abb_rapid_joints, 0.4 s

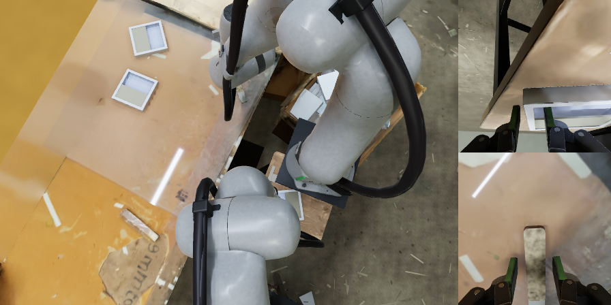R joints -17 10 -11 -157 9 167 13, 338 -473 19, 0 0 -100, -73 -68 0, 46. L joints -55 59 -20 -129 -111 160 21, -23 -91 -200, -52 -26 -82, 46 -89 0, 32. Camera 165 8 1007, 9 -22 -97, -93 -37 0
T_ROB_R: MoveAbsJ [-16.6,9.7,-11.1,-157.2,8.6,166.9,13.2], vmax, fine, tool0;
T_ROB_R: g_MoveTo 46.0;
T_ROB_L: MoveAbsJ [-55.5,58.5,-19.7,-128.7,-111.1,159.9,20.9], vmax, fine, tool0;
T_ROB_L: g_MoveTo 32.4;

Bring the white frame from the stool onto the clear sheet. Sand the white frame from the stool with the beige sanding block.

T_ROB_R: g_MoveTo 6.5;
T_ROB_L: MoveAbsJ [-55.8,58.4,-19.8,-128.7,-111.6,160.4,21.1], vmax, fine, tool0;
T_ROB_L: g_MoveTo 0.0;
